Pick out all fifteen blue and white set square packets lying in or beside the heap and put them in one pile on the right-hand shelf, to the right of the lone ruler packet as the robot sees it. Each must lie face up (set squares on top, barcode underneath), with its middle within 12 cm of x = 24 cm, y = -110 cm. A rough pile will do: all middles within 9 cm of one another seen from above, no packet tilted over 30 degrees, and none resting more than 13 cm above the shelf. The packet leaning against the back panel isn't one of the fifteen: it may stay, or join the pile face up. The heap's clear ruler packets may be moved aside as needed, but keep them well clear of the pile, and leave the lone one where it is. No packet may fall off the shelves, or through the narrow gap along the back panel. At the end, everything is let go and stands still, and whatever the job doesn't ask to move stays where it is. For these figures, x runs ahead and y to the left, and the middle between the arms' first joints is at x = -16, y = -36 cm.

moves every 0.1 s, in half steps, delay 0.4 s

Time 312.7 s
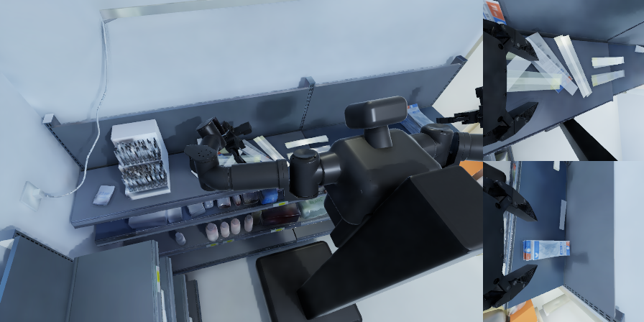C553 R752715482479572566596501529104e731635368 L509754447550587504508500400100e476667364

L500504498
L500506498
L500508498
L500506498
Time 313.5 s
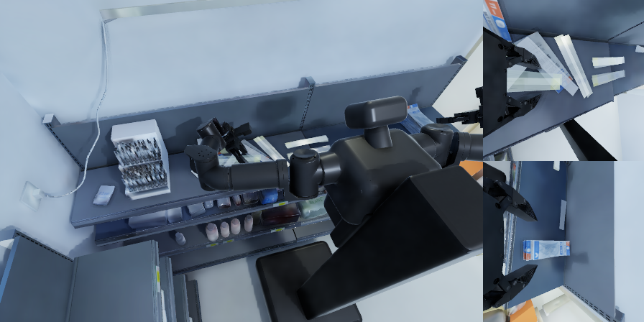C553 R752715482479572566596501529104e731635368 L509755447550587504508500400067e476667365

L498506498
L498506498
L500506498
L500504500
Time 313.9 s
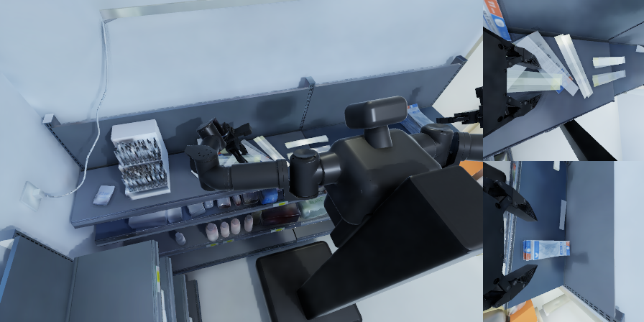C553 R752715482479572566596501529104e731635368 L509756447550587504508500400067e476667365

L500506500
L500506498
L500508498
L500506498
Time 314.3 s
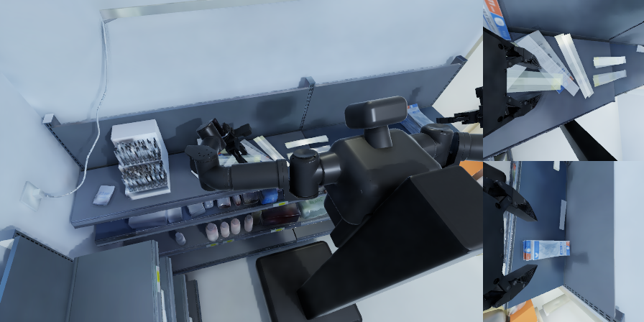C553 R752715482479572566596501529104e731635368 L509756447550587504508500400067e476667365

L500506498
L500506498
L500506498
L500506498
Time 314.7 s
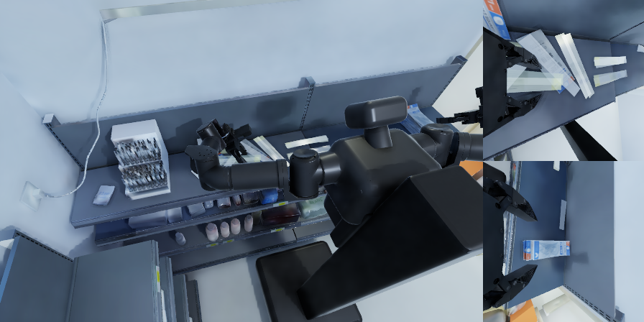C553 R752715482479572566596501529104e731635368 L509757447550587504508500400067e476668365

L500500500
hold
hold
hold
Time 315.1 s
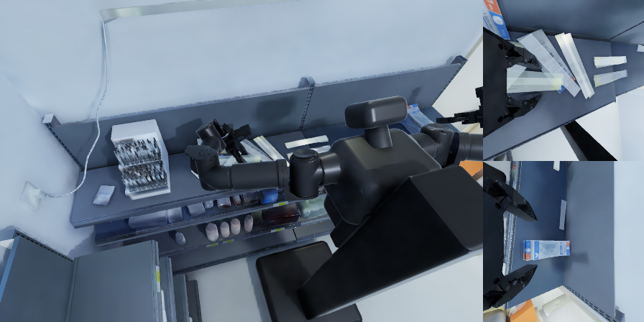C553 R752715482479572566596501529104e731635368 L509757447550587504508500400067e476668365

L498498500500500500489
L498498500500500500489
L498496500500500500480
L496496499500500500485
L494498497500500500464
L494500497500500500470
L494502497500498502478
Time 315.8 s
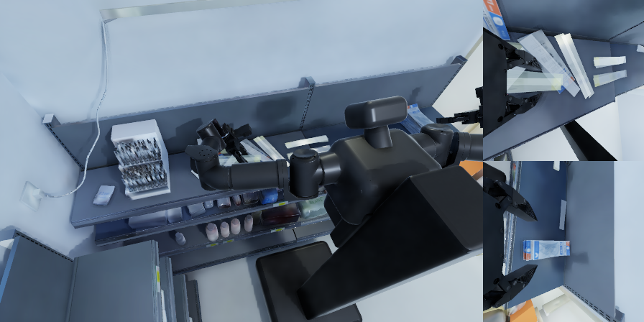C553 R752715482479572566596501529104e731635368 L510756447550586504508500400056e476668366

L494502497500498502483
L494494497500500502483
L494486497500500500483
L496464499
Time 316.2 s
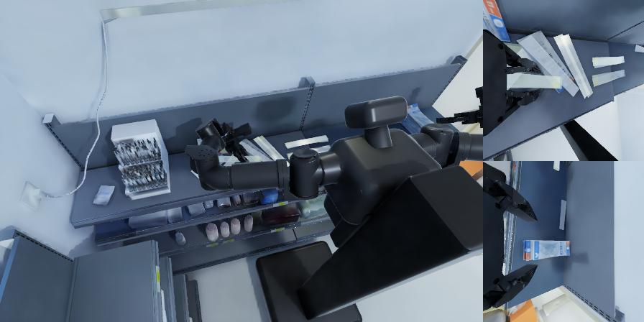C553 R752715482479572566596501529104e731635368 L510756447550586504507501400037e476667365

L498446502
L499430504
L499422504
L499420506
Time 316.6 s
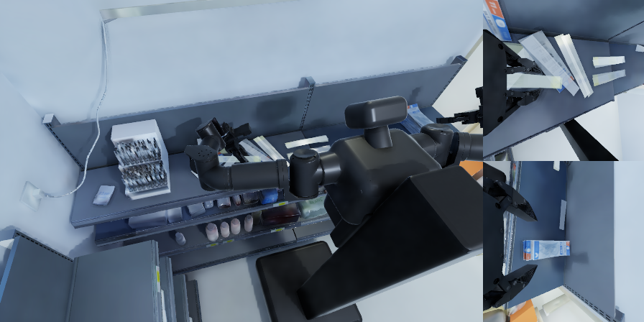C553 R752715482479572566596501529104e731635368 L509753446550586503507500400037e476666364

L497422506
L497452504
L499480504
L500496500
